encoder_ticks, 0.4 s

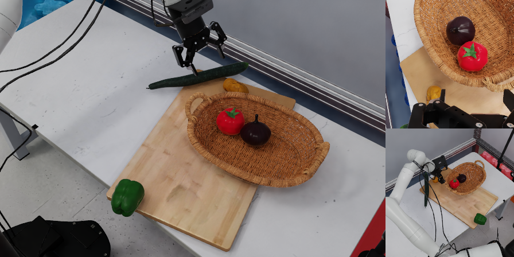R joints -144 -59 352 -70 -62 -82 -48, 653 18 206, 27 -41 -87, -96 -10 -25, 89. Camera 214 -774 971, 29 59 -75, 90 -44 0
408,1379,6055,1255,1338,1121,1500,89

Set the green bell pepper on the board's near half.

402,1338,6064,1185,1371,1125,1497,89
